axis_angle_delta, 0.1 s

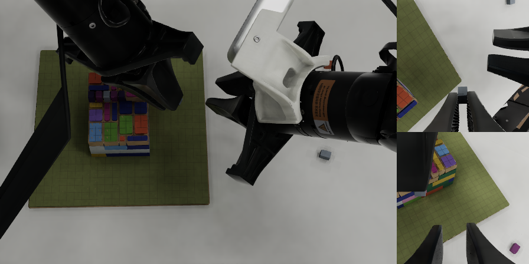R 277 -50 99, 43 59 -69, 87 -47 14, 17. L 275 9 109, -26 -53 -81, -35 -73 59, 6. Camera -22 14 680, 41 -6 -91, -4 -100 4

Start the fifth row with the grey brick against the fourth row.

right position: 2.1 -6.0 -1.4; rotation: -0.95 0.06 -0.30 16.7; gripper: 1.6
left position: -0.8 2.4 -0.5; rotation: 0.92 0.06 0.40 18.4; gripper: 0.2
